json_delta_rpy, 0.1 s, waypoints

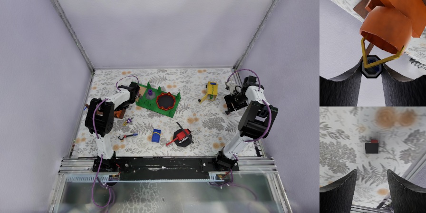R 323 -434 84, 24 9 -97, 34 -94 -1, 56. L 337 342 110, 19 68 -71, -82 -28 -50, 32. Camera -170 14 965, 51 2 -86, 0 -100 -2

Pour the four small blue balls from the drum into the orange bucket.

{"right": {"position": {"x": -0.4, "y": 0.4, "z": 0.3}, "rotation": {"roll": -0.1, "pitch": -0.4, "yaw": -0.1}, "grip": 0.62}, "left": {"position": {"x": -4.5, "y": 3.8, "z": 5.0}, "rotation": {"roll": 11.4, "pitch": 4.9, "yaw": 1.8}, "grip": 0.01}}
